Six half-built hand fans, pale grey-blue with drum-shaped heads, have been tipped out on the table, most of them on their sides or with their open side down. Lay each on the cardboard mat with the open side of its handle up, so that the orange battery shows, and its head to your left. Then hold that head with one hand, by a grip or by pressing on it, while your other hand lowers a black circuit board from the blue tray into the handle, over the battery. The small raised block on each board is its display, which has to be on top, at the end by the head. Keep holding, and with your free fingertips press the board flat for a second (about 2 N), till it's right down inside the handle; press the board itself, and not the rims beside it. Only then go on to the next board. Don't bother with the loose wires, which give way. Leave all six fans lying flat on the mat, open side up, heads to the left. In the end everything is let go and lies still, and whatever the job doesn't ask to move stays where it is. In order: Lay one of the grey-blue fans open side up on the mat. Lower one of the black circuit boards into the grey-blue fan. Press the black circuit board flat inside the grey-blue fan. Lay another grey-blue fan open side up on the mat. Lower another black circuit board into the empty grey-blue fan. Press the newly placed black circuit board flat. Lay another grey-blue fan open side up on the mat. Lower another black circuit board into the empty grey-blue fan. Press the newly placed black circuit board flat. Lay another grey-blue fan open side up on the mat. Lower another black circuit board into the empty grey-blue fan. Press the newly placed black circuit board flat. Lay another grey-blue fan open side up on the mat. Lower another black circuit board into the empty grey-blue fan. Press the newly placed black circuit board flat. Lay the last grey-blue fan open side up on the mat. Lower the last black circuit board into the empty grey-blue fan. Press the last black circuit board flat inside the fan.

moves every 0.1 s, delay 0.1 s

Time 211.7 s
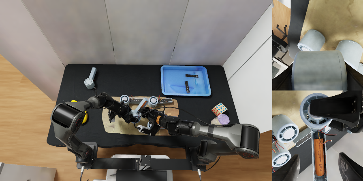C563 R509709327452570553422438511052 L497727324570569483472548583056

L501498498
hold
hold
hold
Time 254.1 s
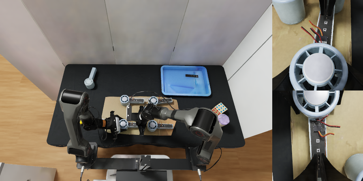C563 R500740318477597501501499600000 L482747319579560512515500401058

R500506500
R501506499
R502505499
R501503499
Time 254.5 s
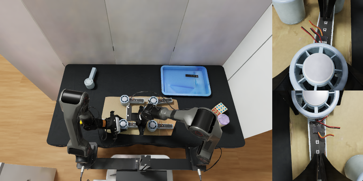C563 R500741318476597502501499600000 L482747319579560512515500401058

hold
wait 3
R500502500
R500505500
R501507500
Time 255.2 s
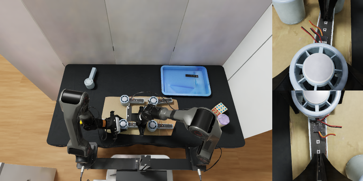C563 R500742318477597501501499600000 L482747319579560512515500401058

R502508500
R502507500
R503509499
R503509499
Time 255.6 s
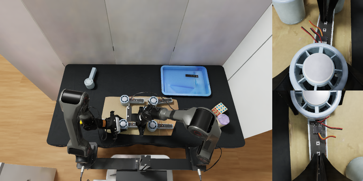C563 R500743318475597502501498600000 L482747319579560512515500401058

R504509499
R504509499
R505509498
R505509498
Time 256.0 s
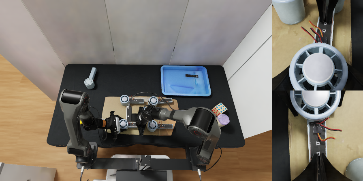C563 R499743318474597502501498600000 L482747319579560512515500401058

R505509498
R505508498
R505508498
R505508498
R505508498
R505508498
R505508498
R505508498
R505508498
R505508498
R505508498
R504508498
R504508498
R505508498
R505508498
R505508498
R505508498
R505508498
R505508498
R504508498
R504508498
R505508498
R505502498
R505496498
R505486498
R506475498
R508462501504499501540
R508451505509497505540
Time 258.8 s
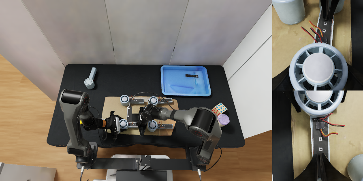C563 R501741317477597501501500600005 L482747319579560512515500401058

R504461506509498505540
R510467505512496506522 L500500500500500500530
R515468506515495508508 L500500500500500499530
R516465509519493511500 L500499501501500499524
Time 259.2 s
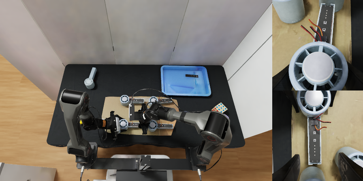C563 R504730319471595510498489599051 L481748318578562511515499401072

R513464512521492514500 L504493503502500496506
R511466512522492515500 L505490503502500496500
R510468513522492515500 L504489503502500496500
R510470513522491515500 L500481502502500497500
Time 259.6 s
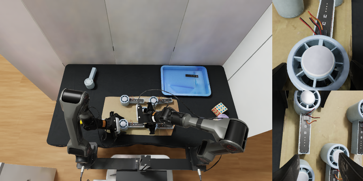C563 R509722321458587525492469595051 L480749319577563511515499401086

R509471514522491515500 L498472500501500497500
R508473513522491514500 L494465498
R508473512522492514500 L490464495499499500500
R508473510522492515500 L488470500500493499500
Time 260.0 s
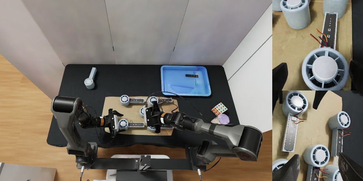C563 R512716324445575536489450586051 L480741321579560514516502401086

R508473509522492515500 L488475506501488498500
R508472508522492515500 L488482514501482496500
R508470506522491515500 L489486519501479495500
R508469503522491515500 L488488525501476494500
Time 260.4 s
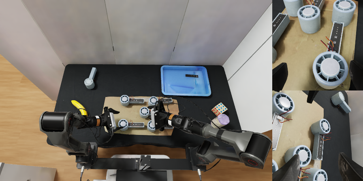C563 R515711327431555547490428569051 L476732323577558525529503404086

R509467501521493516500 L488488529501475494500
R511465500522494516500 L485488531501475494500
R513462499523494516500 L483489532501475495500
R515459497523494515500 L480492532501475496500
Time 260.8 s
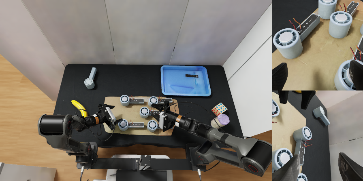C563 R519703328421533551498414552051 L471729334570554547555501417086

R515456495523494515500 L478494532500475497500
R517453493523494513500 L475496533499476498500
R519452492522495512500 L473497534499476498500
R513465493515496508500 L481497525500484499500
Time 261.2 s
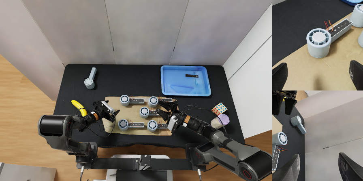C563 R525691328415508552510405530051 L463728344556553564576498435086

R509475493510496504500 L480498525500484499500
R509481494508497501500 L476500527499483500500
R508484496506498500500 L479500523499485500500
R504486497505498501500 L476500524499485500500
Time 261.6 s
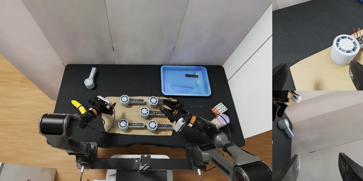C563 R528684327413499550513403520051 L456728353542553574588497452086

R501490499503499501500 L474501526498484501500
R500491500 L476501524498485501500
R500492500 L472502525498484501500
R500492500 L468502526497483501500
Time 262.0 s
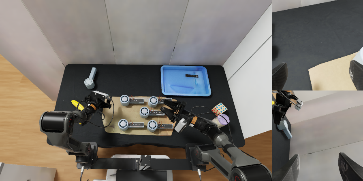C563 R529683326413498548513403519051 L449728360530555578594497466086

R500493500 L469502525497485501500
R500496501 L467501525497485501500
L465501525497485501500
L464501525497485501500
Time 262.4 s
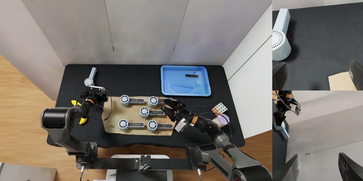C563 R529681326413496548514402517051 L440729368516558580598497482087

L475501517497489501500
L478500514497491501500
L479500512498493501500
L479500512498494501500
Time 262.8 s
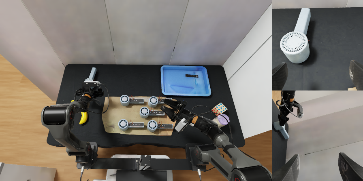C563 R529681326413496548514402517051 L430730375504561579600498497087

L481499511498494501500
L485499509499495501500
L487499507499496501500
L489499506499497501500
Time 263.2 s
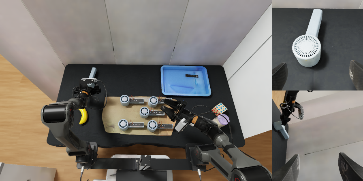C563 R529681326413496548514402517051 L424730378497563578600499504087

L490499505499497501500
L491498505
L491498505500497500500
L492498505
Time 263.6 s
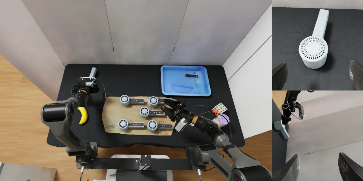C563 R529681326413496549514402517051 L421730380495564577600500507087

L495499504
L498499502
hold
L500498501
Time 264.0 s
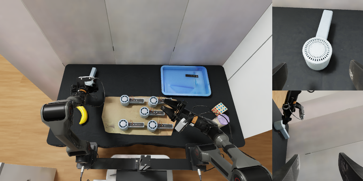C563 R529681326413496549514402517051 L419730381494564577600500508087

L499498501
L499498501
L500498501
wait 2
L499509511
L497519522500499500500
L496526528
L496526529
L497521525
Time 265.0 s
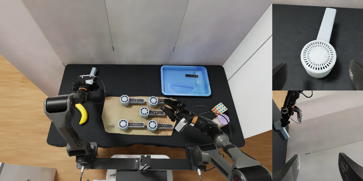C563 R529681326413496549514402517051 L418737387493565576600499510087

L497517521
L498510514
L499505509
L499501505
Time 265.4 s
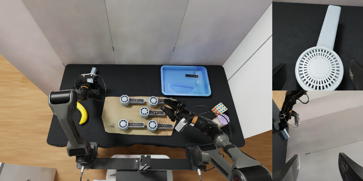C563 R529681326413496549514402517051 L417743393493565576600499510087

L499499503
L499499502
L500499502
hold
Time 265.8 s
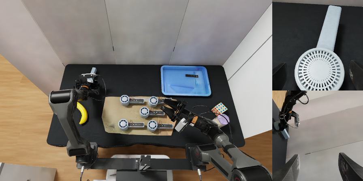C563 R529681326413496549514402517051 L417743393493565576600499510087

hold
L500499501501500501460
L500500500500500501460
L500500500500500500460
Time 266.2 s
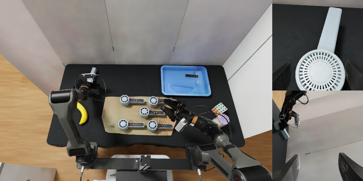C563 R529681326413496549514402517051 L417743394492564577599500510066

L501500499500500500460
L501501499500500500460
L501500499500501500460
L501499499
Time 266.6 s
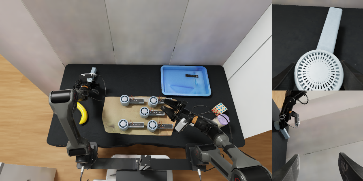C563 R529681326413496549514402517051 L417743394492564577599501510059

L501497500
L501489499
L501480499
L506469498497501499490
L512460499496502499490
L522458496493503497490
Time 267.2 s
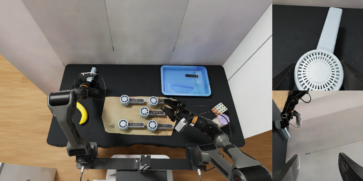C563 R529681326413496549514402517051 L417740393492566575600501510059

L529460492491503496490
L529465489490502495490
L531470485490501492490
L533473482491500491490
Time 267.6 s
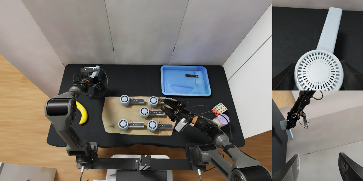C563 R529681326413496549514402517051 L426728390498575567600497506059

L535473479491499489490
L525478485495499491490
L526480485495499490490
L529479483495499489490
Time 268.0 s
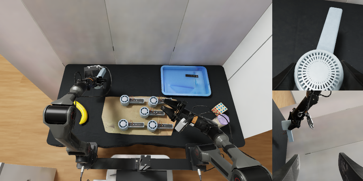C563 R529681326413496549514402517051 L436723384506581558599488507059

L536477480494500487490
L527480485497500490490
L528481484497500489490
L531481482496500487490
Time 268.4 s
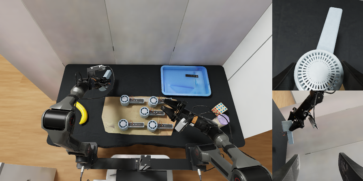C563 R529681326413496549514402517051 L445719378515584553597478508059

L536481478495500485490
L528484483496501489490
L528484481496501489490
L531484479495501487490
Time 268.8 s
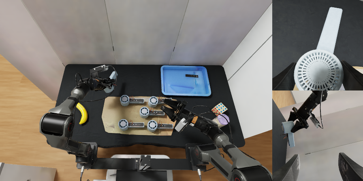C563 R529681326413496549514402517051 L455715372526584548593466510059

L536481475494501485490
L527485480496501488490
L527485479495501488490
L529484477495502487490
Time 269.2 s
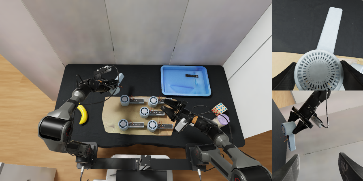C563 R529681326413496549514402517051 L464712367536582544589455511059

L535482473494502485490
L538480470493503483490
L538479469493503483490
L536478470493503483490
